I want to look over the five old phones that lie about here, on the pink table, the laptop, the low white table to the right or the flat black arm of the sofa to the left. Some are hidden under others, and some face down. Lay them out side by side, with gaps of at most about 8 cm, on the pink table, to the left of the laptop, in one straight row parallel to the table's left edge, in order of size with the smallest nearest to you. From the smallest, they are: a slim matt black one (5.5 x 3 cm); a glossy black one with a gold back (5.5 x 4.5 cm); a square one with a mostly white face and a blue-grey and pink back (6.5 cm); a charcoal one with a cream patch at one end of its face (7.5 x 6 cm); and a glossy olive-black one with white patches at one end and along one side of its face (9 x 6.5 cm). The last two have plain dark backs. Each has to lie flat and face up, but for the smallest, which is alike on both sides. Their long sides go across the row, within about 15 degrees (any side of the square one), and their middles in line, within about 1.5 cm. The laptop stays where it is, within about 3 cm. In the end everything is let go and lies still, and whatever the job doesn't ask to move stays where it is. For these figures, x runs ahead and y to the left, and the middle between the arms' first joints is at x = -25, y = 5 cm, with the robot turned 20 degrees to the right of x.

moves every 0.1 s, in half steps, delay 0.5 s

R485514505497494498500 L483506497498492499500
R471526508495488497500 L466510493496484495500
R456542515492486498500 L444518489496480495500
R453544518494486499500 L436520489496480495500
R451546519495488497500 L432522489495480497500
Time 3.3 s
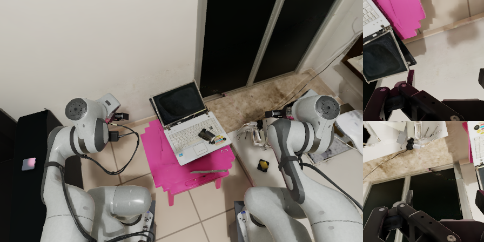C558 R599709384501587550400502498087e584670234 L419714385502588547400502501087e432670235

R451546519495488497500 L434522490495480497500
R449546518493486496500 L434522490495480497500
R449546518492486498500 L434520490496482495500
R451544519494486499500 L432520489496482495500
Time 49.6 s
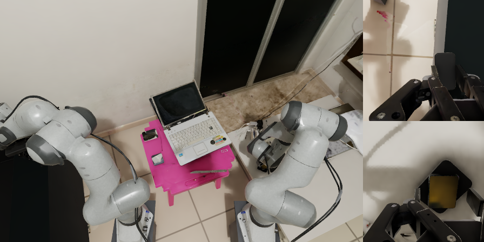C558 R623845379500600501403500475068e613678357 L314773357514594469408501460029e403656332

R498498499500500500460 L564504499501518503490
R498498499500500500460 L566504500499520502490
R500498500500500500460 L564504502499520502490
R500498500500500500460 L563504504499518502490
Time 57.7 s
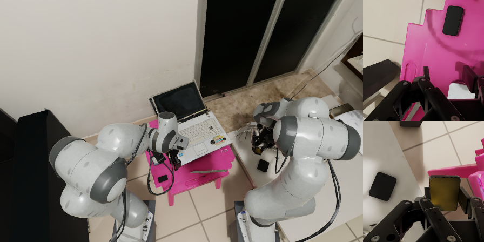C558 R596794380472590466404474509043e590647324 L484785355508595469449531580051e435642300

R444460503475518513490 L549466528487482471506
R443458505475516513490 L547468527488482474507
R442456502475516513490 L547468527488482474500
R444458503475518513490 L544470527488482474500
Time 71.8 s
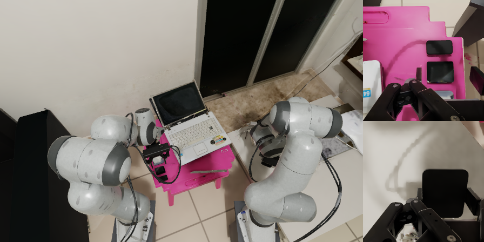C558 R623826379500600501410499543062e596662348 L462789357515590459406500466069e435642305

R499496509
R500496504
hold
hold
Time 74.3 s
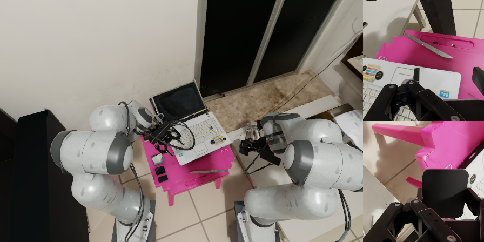C558 R576786381442579519421440509062e590642301 L490770371567564463432533435074e435643312

R442466499510490522490 L527486514497488482500
R441466501510490522490 L525488513495486481500
R446466504509490520490 L524488515495486481500
R449470503509490520490 L523488512495488481500
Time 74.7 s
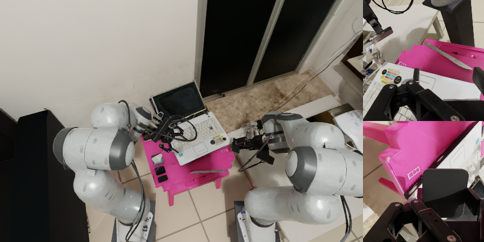C558 R565780381431570519429429500062e591642297 L496767374577554466442538428075e435643314

R451472503509490520490 L521490511496486483500
R454476502508492521490 L520492510496486483500
R458476503508492521490 L521490508497486482500
R461480502510490522490 L520494510495486481505
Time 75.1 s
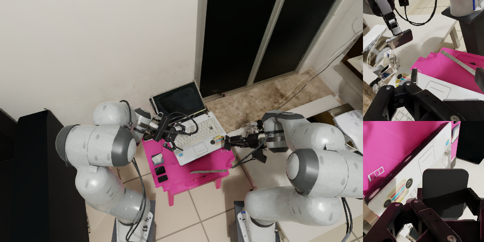C558 R552772381419556518442419490062e591642296 L501763377586543472454542422080e436644317

R464484501511490521490 L517498510495486481505
R468488502509490520490 L516496508497486482505
R468488502508490521490 L516496505496486483500
R471488501508490521490 L517496503496486483500
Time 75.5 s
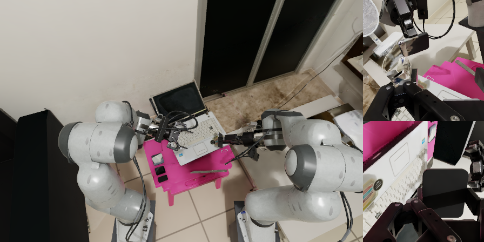C558 R541764381410540516458412479062e590642300 L507760379594529480468544416080e437645320

R474492500508490521490 L516498505497486482500
R475494499509490520490 L516500505496488483500
R477494502509490520490 L512502503496490488500
R486502501504492512490 L508500502499494494500
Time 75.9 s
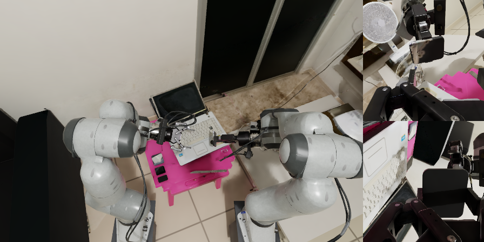C558 R533760381404524511473409469062e589643310 L510759381598516488482545412085e438647325

R488502500502494508490 L506500501499496497500
R487498499502496508490 L508500502500496496500
R485498498503496511490 L509502501500496496500
R487504499501496506490 L509504501
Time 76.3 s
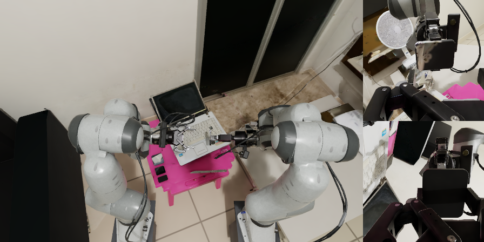C558 R528758381401509506490409461062e587646321 L513758381600504496495543410086e439648329

R487504499 L509502501
R488498500 L508502502
R492500498 L505502503
L501502503
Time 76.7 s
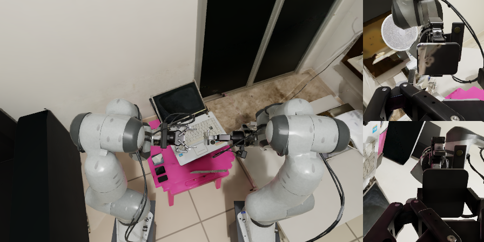C558 R525757382400502503497409458062e586648328 L515757382600501498498542409086e440649330

hold
hold
hold
hold
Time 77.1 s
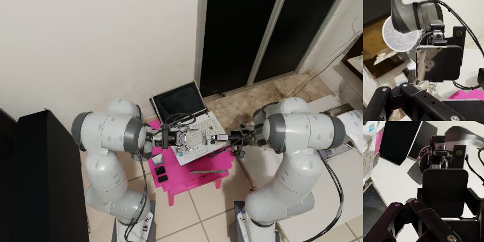C558 R523758382400499501500410457062e584649331 L516757381600500498499542409086e441649331

hold
hold
hold
L521498504
L542496505
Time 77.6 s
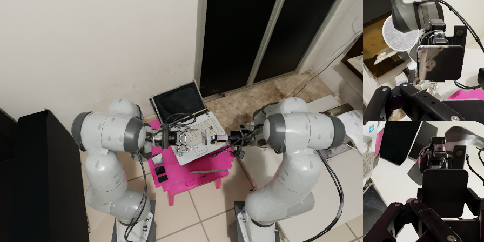C558 R523758382400499501500410457062e584649331 L517758382600500499499542409086e441649331

L549498504
L537500504
L523502505
L520502503
L513502501499500502460
L504500500499500502460
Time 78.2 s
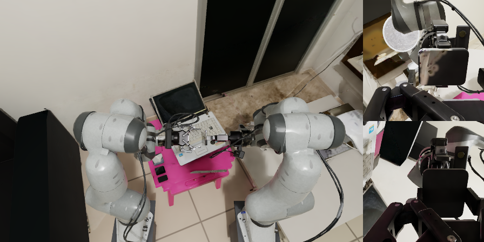C558 R523758381400500501500409457062e584649331 L520757382600500499499543410086e442649331

L500500500499500502460
L500498500500500500460
L500500500500500500460
L500500500500500500460
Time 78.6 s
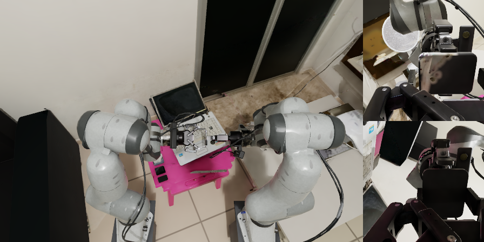C558 R523758381400500501500409457062e584649331 L527757382600500499499543410085e444650331

hold
hold
hold
hold
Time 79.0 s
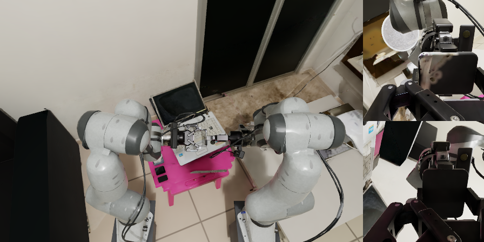C558 R523758381400500501500409458062e584649330 L527757382600501499499542409077e444650330

R502502501500500500520
R502502501500500500520
R502502501500500500520
R502500501500500500514
R517500499499500497500 L477500500502502504490
R533500499 L452500501503504507490
R534500502500500481500 L431506502509508520490
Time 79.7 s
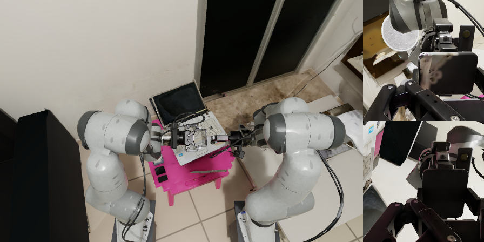C558 R523758381400500501500409458065e585649331 L527757382600501499499542409077e444650330

R521500501501500468500 L431512502513512529490
R506498501502498459500 L436518505514516534490
R507500500500498462500 L437522506511516532490
R511512505500500462500 L434530508512514533490
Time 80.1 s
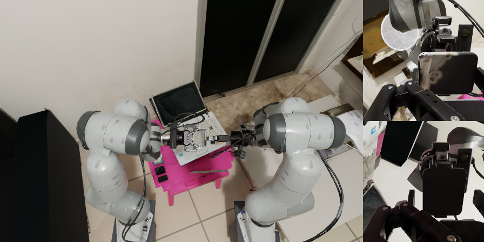C558 R523758381400500501500409458082e585649331 L526758382600502499499543410077e444649330

R507510507501500461500 L436530508512514533490
R503506507501500461500 L438526509512514533490
R502506508498498461500 L437528511513514532490
R502512508500498462500 L434530511513514532490
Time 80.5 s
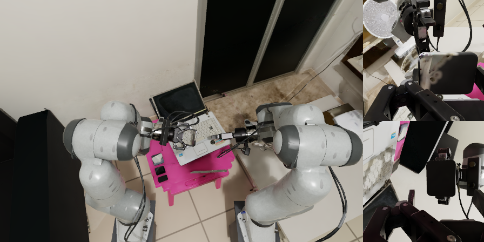C558 R529758382403523500479412456082e588644315 L510761383597523491481549415077e438646322

R503512511501498461500 L435530507512514533490
R501508510501500461500 L435528510512514533490
R501508510500500462500 L435528510512514533490
R498508511500500462500 L435530510512514533490
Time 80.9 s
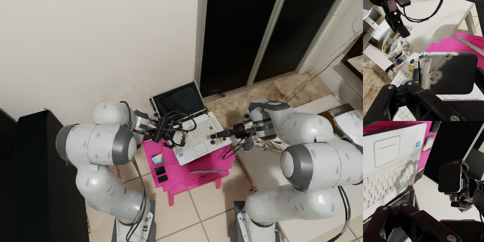C558 R531760384411546500458421455082e589642302 L499766385589544486463550422077e436644318

R500510512501500461500 L434530511514514534490
R500508512501500461500 L435528510515514533490
R501508510501500461500 L435528510515514533490
R504508512501500461500 L435530510512512533490
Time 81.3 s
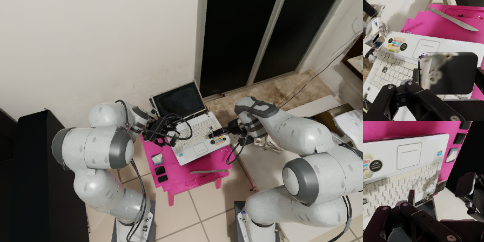C558 R532763386428569499439436454082e588641295 L486773387574565483444546431077e435643315

R501508514501500461500 L435532510512512533490
R501510514500500462500 L438536509514514534490
R501510514501500461500 L440540510514514534490
R502508513501500461500 L450548509514514534490
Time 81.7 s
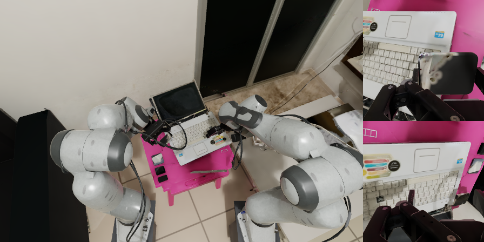C558 R532765389453588500422458453082e584642293 L471780390552584485425536444076e434643313

R500506512501500461500 L454554509514514534490
R501502510500502477500 L468562506512512533490
R500500507500502493500 L480566506513512532490
L492558505508508517490
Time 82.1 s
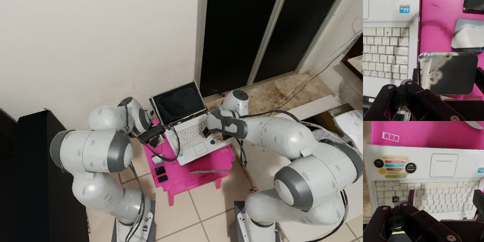C558 R532767391479598500414481452082e580642296 L458787391529595490414522455076e435643313

L498548503504502505490
R499500494 L496528502
R499500494 L501518506
L502516504
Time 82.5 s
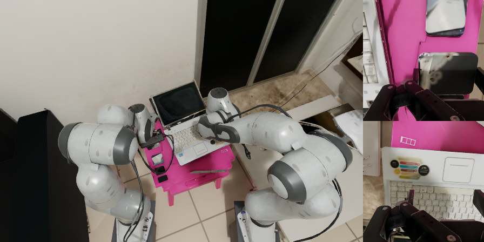C558 R532768393500600500412500452082e577642300 L450798392505600497407504465076e437645320

L500516504
L500512504500500500514
L501506503500500500512
L502500504500500500512
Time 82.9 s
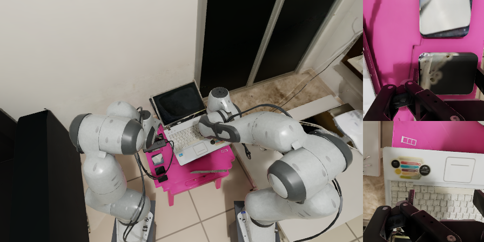C558 R532768393500600500412500452082e577642301 L449807392500600500406500466076e440648329

L502500501500502500507
L502488501
L502476501
L500466500
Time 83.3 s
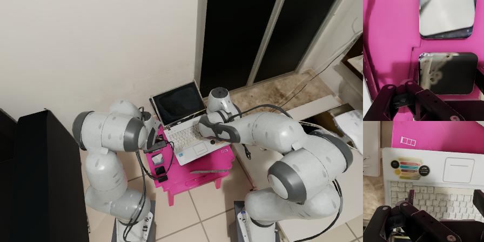C558 R532768393500600500412500452082e577642300 L449809393500600500406500466079e441650331

L498468496
L498460496
L498450499
L498460499
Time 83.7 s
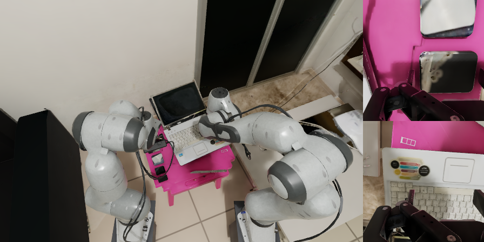C558 R532768393500600500412500452082e577642300 L450809393500600500406500467087e441650331

L499470497
L499478497
L500470500
L498472499
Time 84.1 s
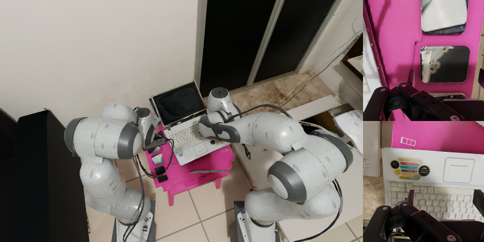C558 R532768393500600500412500452082e577642300 L450802393500600500406500467087e439646324

L497482498
L497486501
L497486501
L497486501
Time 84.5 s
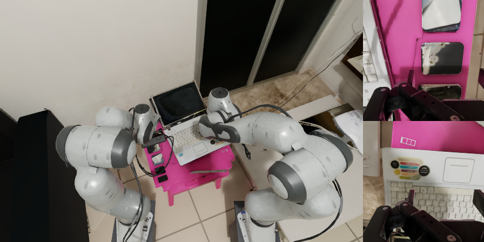C558 R532768393500600500412500452082e577642300 L450793393500600500406500467087e436644315

L497486501
L497488501
L497494501
hold
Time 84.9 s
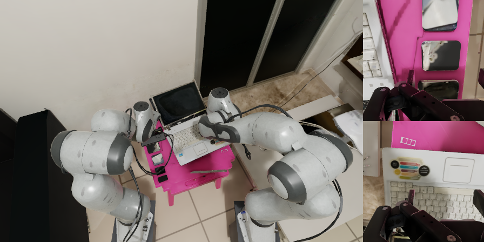C558 R532768393500600500412500452082e577642300 L450789393500600500406500467087e435643311

hold
hold
hold
hold
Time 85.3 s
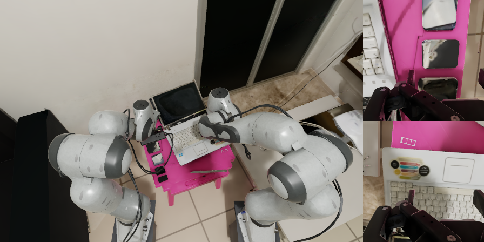C558 R532768393500600500412500452082e577642300 L450787393501600500406500467087e434642308

hold
hold
hold
hold
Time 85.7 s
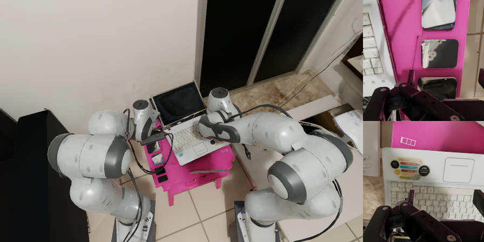C558 R532768393500600500412500452082e577642300 L450787393500600500406500467087e434642308

hold
hold
hold
hold
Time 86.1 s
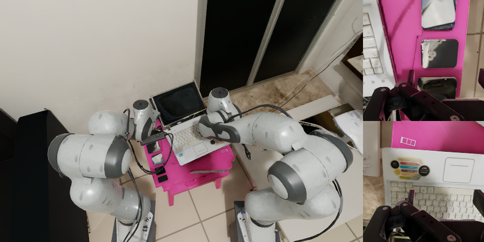C558 R532768393500600500412500452082e577642300 L450787393500600500406500467087e434642308

hold
hold
hold
hold
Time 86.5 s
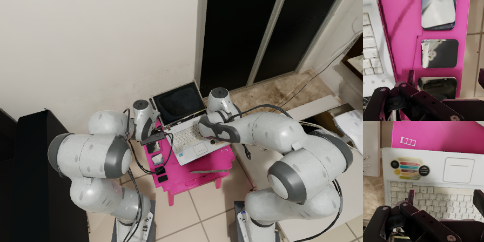C558 R532768393500600500412500452082e577642300 L450787393500600500406500467087e434642308

done
